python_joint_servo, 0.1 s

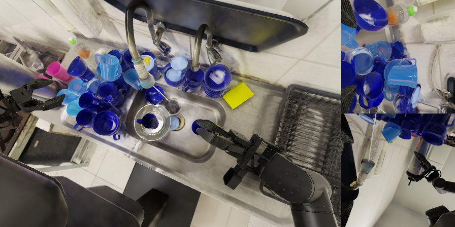R joints 7 -59 10 -108 83 -46 -57, 303 -124 402, 9 97 20, -39 -15 91, 95. L joints 45 15 60 -138 22 40 -58, 275 441 321, 77 -31 -56, -36 -93 1, 95. Camera 217 -174 866, 18 24 -95, 37 -92 -16
right.servo_j([0.122, -1.029, 0.171, -1.879, 1.441, -0.805, -0.989])
right.gripper.move(0.095)
left.servo_j([0.789, 0.267, 1.045, -2.409, 0.379, 0.697, -1.019])
left.gripper.move(0.095)

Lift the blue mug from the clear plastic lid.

right.servo_j([0.202, -1.175, -0.004, -1.842, 1.331, -0.834, -1.090])
right.gripper.move(0.094)
